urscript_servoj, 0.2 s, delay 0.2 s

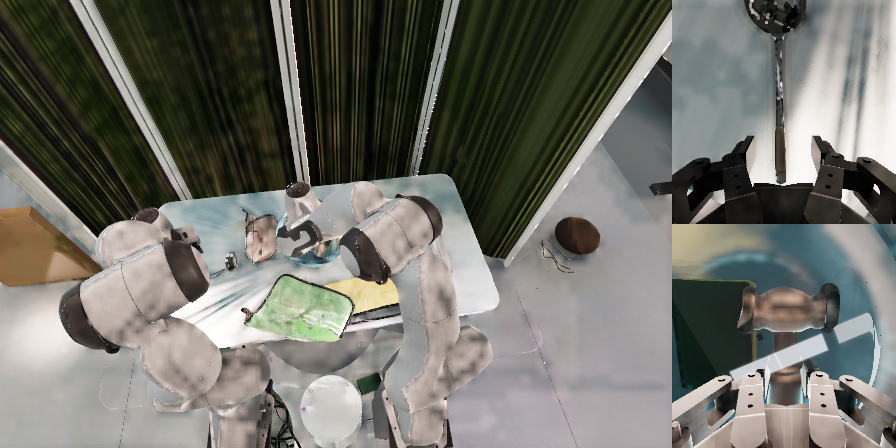R joints 25 30 6 -120 -6 149 100, 492 60 42, -1 0 -100, -94 33 1, 28. L joints 7 0 19 -153 0 152 40, 374 435 109, -1 0 -100, -85 -52 1, 50. Camera -186 -17 1254, 53 -2 -85, -5 -100 0
servoj([0.4407, 0.5200, 0.1091, -2.0878, -0.1048, 2.5985, 1.7520]) # right
rq_move(172) # right
servoj([0.1182, -0.0056, 0.3374, -2.6700, 0.0048, 2.6612, 0.6898]) # left
rq_move(105) # left

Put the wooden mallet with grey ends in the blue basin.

servoj([0.4425, 0.5264, 0.1077, -2.0808, -0.1051, 2.5979, 1.7588]) # right
rq_move(127) # right
